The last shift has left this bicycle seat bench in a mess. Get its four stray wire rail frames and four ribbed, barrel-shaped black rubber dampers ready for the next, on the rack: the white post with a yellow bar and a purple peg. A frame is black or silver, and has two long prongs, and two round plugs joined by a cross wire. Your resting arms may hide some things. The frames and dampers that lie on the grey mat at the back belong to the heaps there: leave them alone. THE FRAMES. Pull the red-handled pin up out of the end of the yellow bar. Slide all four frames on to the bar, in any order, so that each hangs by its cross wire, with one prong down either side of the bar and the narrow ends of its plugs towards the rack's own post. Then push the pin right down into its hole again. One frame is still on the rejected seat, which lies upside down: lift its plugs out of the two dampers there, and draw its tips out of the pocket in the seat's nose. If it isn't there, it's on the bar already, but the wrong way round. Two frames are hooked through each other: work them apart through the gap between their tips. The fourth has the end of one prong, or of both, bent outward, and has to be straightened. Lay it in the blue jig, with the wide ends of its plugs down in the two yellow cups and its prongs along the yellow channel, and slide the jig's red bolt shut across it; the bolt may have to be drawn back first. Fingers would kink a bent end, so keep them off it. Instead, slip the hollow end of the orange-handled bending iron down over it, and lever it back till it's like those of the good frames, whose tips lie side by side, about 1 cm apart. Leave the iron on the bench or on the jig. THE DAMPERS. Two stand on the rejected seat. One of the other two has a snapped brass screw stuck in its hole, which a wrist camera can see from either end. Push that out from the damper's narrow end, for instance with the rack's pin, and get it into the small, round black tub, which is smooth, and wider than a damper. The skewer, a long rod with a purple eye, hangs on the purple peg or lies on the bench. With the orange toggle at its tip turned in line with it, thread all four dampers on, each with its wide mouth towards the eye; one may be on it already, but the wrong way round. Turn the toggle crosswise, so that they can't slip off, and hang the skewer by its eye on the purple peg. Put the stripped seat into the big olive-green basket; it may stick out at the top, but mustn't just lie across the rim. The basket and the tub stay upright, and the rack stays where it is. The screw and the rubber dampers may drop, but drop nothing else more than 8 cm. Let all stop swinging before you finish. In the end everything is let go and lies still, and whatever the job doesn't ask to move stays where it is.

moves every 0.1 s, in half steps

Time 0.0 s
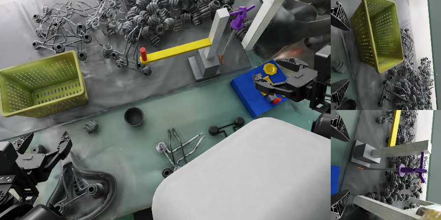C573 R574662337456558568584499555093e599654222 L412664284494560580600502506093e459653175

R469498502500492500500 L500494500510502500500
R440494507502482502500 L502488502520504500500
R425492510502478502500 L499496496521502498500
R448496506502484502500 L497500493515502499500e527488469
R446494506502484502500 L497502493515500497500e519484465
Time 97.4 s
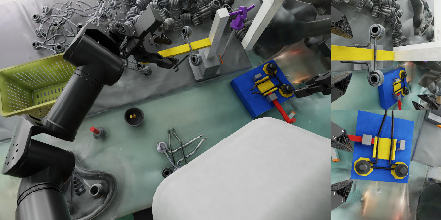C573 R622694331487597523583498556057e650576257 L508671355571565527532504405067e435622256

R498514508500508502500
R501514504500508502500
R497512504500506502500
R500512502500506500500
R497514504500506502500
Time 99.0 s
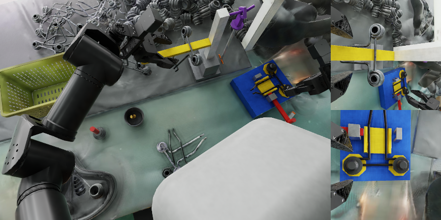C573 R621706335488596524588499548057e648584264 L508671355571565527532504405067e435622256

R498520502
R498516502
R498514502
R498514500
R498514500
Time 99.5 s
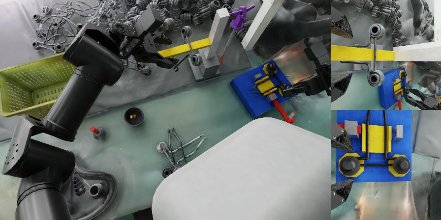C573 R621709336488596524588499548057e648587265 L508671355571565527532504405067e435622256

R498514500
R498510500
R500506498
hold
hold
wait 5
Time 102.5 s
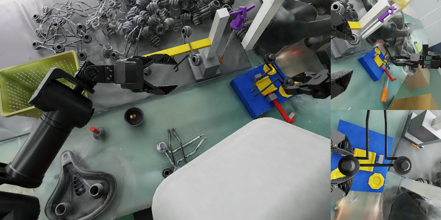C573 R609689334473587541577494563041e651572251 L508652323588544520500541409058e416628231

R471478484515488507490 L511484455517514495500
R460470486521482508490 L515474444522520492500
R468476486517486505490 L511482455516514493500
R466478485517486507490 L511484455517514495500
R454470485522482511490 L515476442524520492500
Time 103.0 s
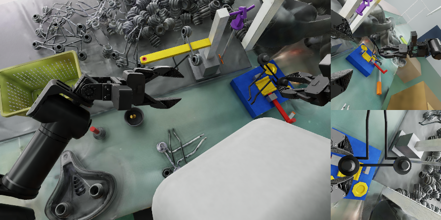C573 R598682332460576551568487572041e652568247 L512647309593535513489557419058e414629225

R468480486515488507490 L510482459515514495500e505514483
R467480483515488507490 L507484463515514495500e509516485
R450468486525482509490 L514474448524522490500
R437468479526478511490e498502508 L515476442529524489500
R437472479526478511490e499508516 L515478444526522491500
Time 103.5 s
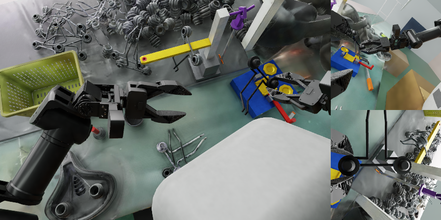C573 R585674328445560558557476579041e652569246 L516641296596527501480574436058e415632222

R439476480524478511490 L508488469513512494500
R441476480524478511490 L501496494
R440474482526478511490
R438474484528478512490
R438476486528478512490
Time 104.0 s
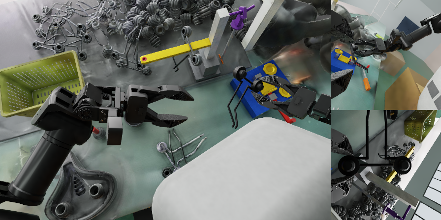C573 R569668323428539557543461581041e652576252 L516641293597526499479576439058e416633221

R438476486528478512490
R440478486528478512490
R440478486526478513490
R441482488526478513490
R443484489528478512490
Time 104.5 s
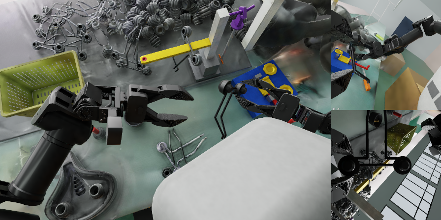C573 R553663318413517547531445577041e649587260 L516640293597526499479576439058e416633221

R445488489528478512490
R447488492528478512490
R469490500517488507490
R473490501515490507490
R470490496519486508490
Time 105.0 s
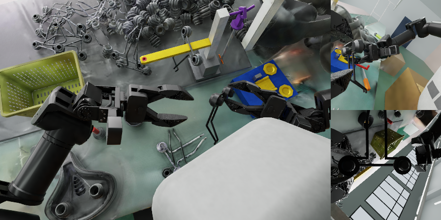C573 R543662315406502535524433570041e645596268 L516640293597526499479576439058e416633221

R466490495518486510490
R483492503511494506490
R485494503509494504490
R484492501511492504490
R481490502509494504490
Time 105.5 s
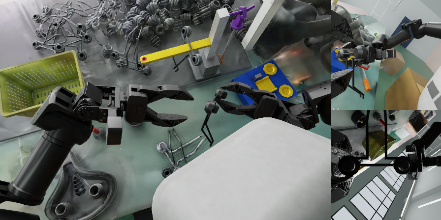C573 R538661313404495527521427565041e642601272 L516640293597526499479576439058e416633222

R485492503507496504490
R487492504507496504490
R489492502507496504490
R489492502507496505490
R489492502507496505490
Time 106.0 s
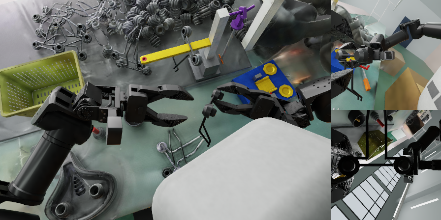C573 R535661312403491522521424561041e640604274 L516640293597526499479576439058e416633222

R491492504
R497492506
R499492506
R499494506
R499494504
R499492504
R499492504
R499492504
R499492504
R499492504
R499494504
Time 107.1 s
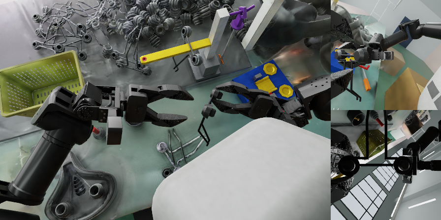C573 R534661313403490521521423560041e639604275 L516640293597526499479576439058e416633222

R500496502
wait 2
L525506499502502500500
L544512496
L548512493
L538512493498504500500
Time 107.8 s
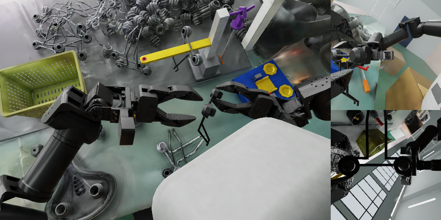C573 R534660313403490522521423560041e639604275 L523642293597526499479577440058e419635223

L530510494
L517508497
L515506497
L517506497
L517506495
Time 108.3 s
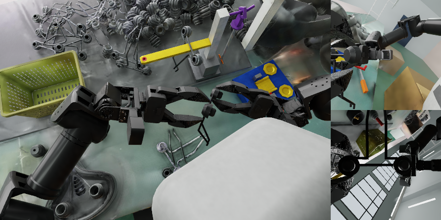C573 R534660313403490522521423560041e639604275 L528643293597526498478577440058e421636225

L515506497
L515506497
L515506495
L515506495
L511506496
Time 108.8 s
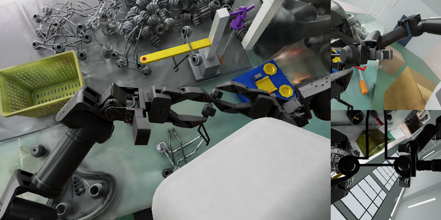C573 R534660313403490522521423560041e639604275 L530644293597526497478577440058e423637226

L505504495500500500460
L503504496500500500460
L501504496500500500460
L500504498500500500460
L500504498500500500460
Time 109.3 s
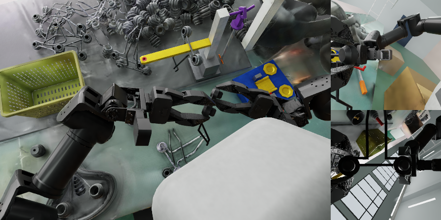C573 R534660313403490522521423560041e639604275 L531644293597526497478577440041e423637226

L502504498500500500460
L502504498
L500504498
L500504498
L502504498
L502504498
L500504498
L500504498
L502504498
L502504498
L500504498
L500504498
L502504498
L502504498
L500504498
L500504498
L502504498
L502504498
L500504498
L500504498
L502504498
L502504498
L500504498
L500504498
L502504498
L502504498
R500500500500500500518 L500504498
R500500500500500500518 L500504498
R500500500500500500515 L502504498
R500502502500500498507
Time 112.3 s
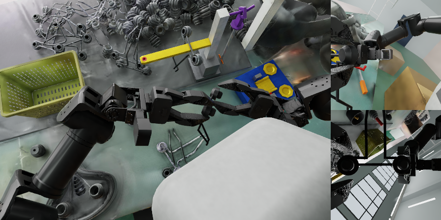C573 R534660313403490521521423561057e639604275 L531644293597526498478577440041e423638226

hold
hold
hold
hold
R530502494
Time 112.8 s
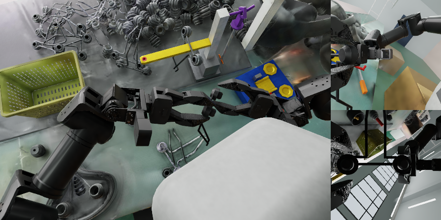C573 R535660313403490521521423560058e639604275 L531644293597526498478577440041e423637225

R560506487
R574514486
R544514492 L479484514506490503490
R515510497 L456470528511478506490
R501504496 L451468529513480505490
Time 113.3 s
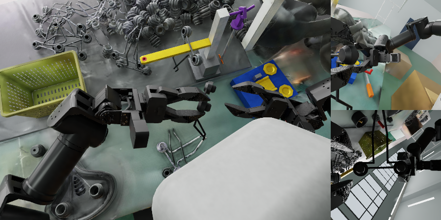C573 R545661311403490522521423560058e641602273 L526641296596528508481579442041e419635222

R501504496 L451474529515480505490
R501504496 L444476536515476507490
R501504496 L451480529513480507490
R501504496 L451490531515482507490
R501504496 L442500536517480507490
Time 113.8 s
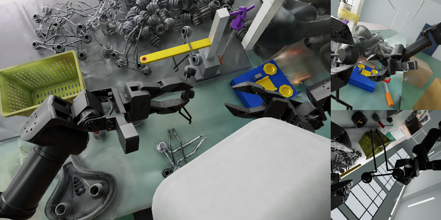C573 R545661311403490522521423560058e641602273 L514637304591530529487586450041e412631215

R501502496 L442502536515482507490
L445510532515484507490e493496474
L440516537517482509490e495498473
L437518539515482509490
L440522537517484509490
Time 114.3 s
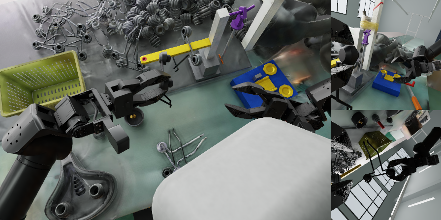C573 R545661311403491522521423560058e641602273 L500640314583531547487591461041e410629208

L440530537518486510490
L440534537517486509490
L461520523509490506490
L464524519511492506490
L456534528517490509490
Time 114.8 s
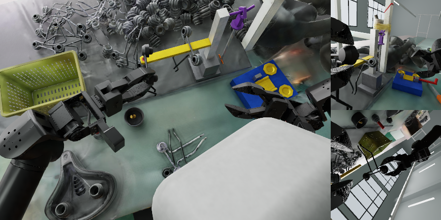C573 R545661310403491521521423560058e641602273 L489648321576529558484595473041e409629205

L444548534516488511490
L465528522511492506490
L468532518509492506490
L465538524515492509490
L463546521513494509490
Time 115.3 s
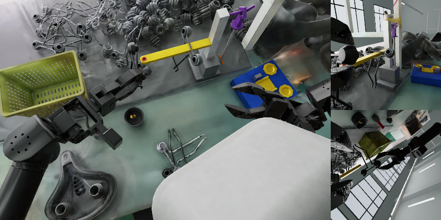C573 R545661310403491521521423560058e641602272 L480658327569527567478596484041e411631204

L472534517509496506490
L482522511503496505490
L498514512504496503490
L507514516506498503490
L512516513506498503490
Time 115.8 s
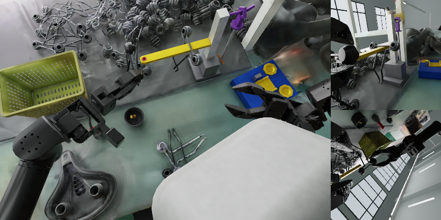C573 R545661310403491521521423560058e641602272 L478664330566526570474596489041e413633205

L508512514
L506508509504498501490
L502508509
L502506509
L502506509502498502490
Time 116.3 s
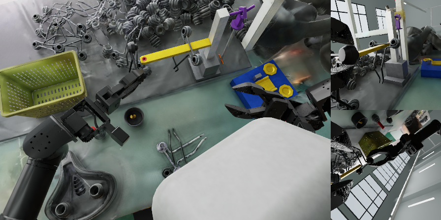C573 R545661310403491521521423560058e641602272 L480666332565525572473596490041e415635206

L502504511
L502502509504500503490
L501502506
L497498504
L498498502
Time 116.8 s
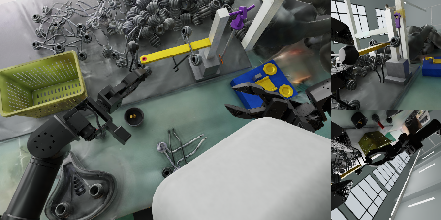C573 R545661310403491521521423560058e641602272 L481667333565525572472596492041e416636207

L498496502
L498496502
L495498503
L495498503
L495498503
L495498503
L495498503
L509498506
L522498511502498500490
L536496513
L540496514
L553496519
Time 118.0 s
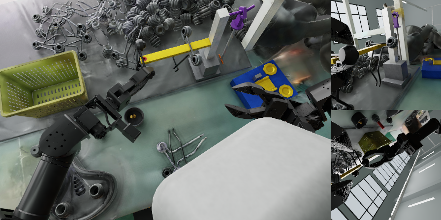C573 R545661310403491521521423560058e641602272 L488668335564525573472596492041e419639209

L565494523
L546494513
L544494515
L555496521
L563494521
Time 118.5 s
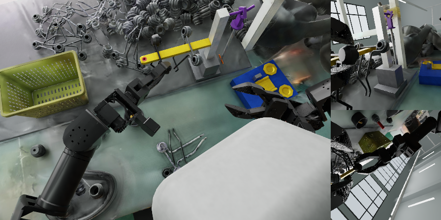C573 R545661310403491521521423560058e641602272 L502667340564525573472596492041e427644214

L561496520
L562498524
L561498520
L536504513
L515510509
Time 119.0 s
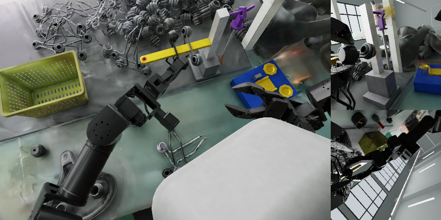C573 R545661310403491521521423560058e641602272 L515668343564524572472596492041e435648220

L503508505
hold
L497500504500498500517
L497500504500498500517
L498500502500500500515
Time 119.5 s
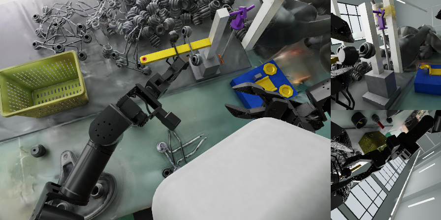C573 R545661310403491521521423560058e641602272 L516668344564524573473596492052e435648220

L496502501500500500507
L496504501
L496504501
L496504501
L496504501
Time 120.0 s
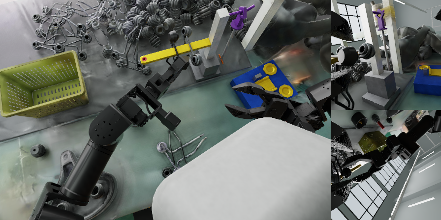C573 R545661310403491521521423560058e641602272 L516668344564523573473596493056e435648220

L496504501
L496504501
R493502493500492492500 L476498479
R485504483501486484500 L457490457
R485498485503486484500 L449486447498498502500
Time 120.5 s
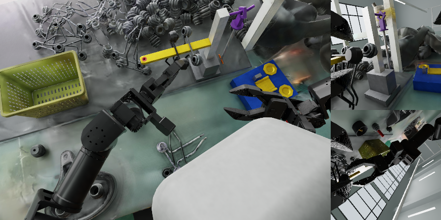C573 R544663307401499514510422562058e642600272 L511667338564524573473596492056e431647215

R489494492502490492500 L470490466
R486494489502488488500 L479498459486496497500
R480502480504482478500 L479502441475494493500
R484494489505486487500 L483500452483496495500
R482496486503484484500 L486506455479494492500
